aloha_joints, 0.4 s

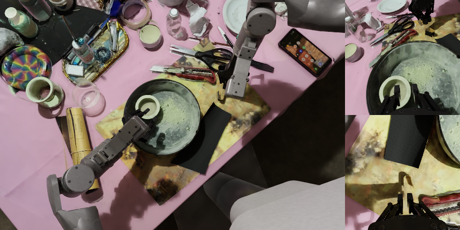R joints 67 25 -100 -72 3 -13 67, 339 -60 45, -32 21 -92, 54 84 0, 9. L joints 27 31 -8 -106 0 0 -59, 321 187 85, 42 -74 -52, -90 -42 -14, 23. Camera 202 167 771, 15 -6 -99, -32 -95 1
[0.473, 0.536, -0.143, -1.844, 0.004, -0.001, -1.032, 0.31, 1.164, 0.437, -1.738, -1.262, 0.051, -0.229, 1.177, 0.12]

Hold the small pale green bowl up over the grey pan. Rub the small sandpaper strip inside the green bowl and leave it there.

[0.411, 0.501, -0.059, -1.737, 0.056, -0.057, -0.987, 0.29, 1.157, 0.418, -1.787, -1.269, 0.055, -0.204, 1.123, 0.11]
